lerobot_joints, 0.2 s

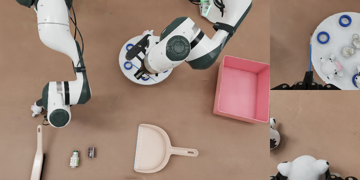R joints 46 63 -42 -71 20 98 152, 617 -398 44, -33 -39 -86, -60 79 -13, 60. L joints -13 34 -33 -83 -4 111 95, 498 41 257, -25 -28 -93, -72 70 -1, 3. Camera 871 32 1047, -34 -2 -94, 0 100 -2
{"right_j1.pos": 45.7, "right_j2.pos": 63.3, "right_j3.pos": -42.1, "right_j4.pos": -71.2, "right_j5.pos": 20.1, "right_j6.pos": 98.3, "right_j7.pos": 151.6, "right_grip.pos": 68, "left_j1.pos": -13.1, "left_j2.pos": 33.9, "left_j3.pos": -33.0, "left_j4.pos": -83.2, "left_j5.pos": -4.0, "left_j6.pos": 111.5, "left_j7.pos": 94.8, "left_grip.pos": 4}

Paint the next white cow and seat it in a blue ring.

{"right_j1.pos": 47.3, "right_j2.pos": 55.8, "right_j3.pos": -43.2, "right_j4.pos": -73.7, "right_j5.pos": 19.3, "right_j6.pos": 94.2, "right_j7.pos": 140.7, "right_grip.pos": 23, "left_j1.pos": -11.9, "left_j2.pos": 30.9, "left_j3.pos": -31.0, "left_j4.pos": -88.5, "left_j5.pos": -6.9, "left_j6.pos": 118.2, "left_j7.pos": 85.5, "left_grip.pos": 0}
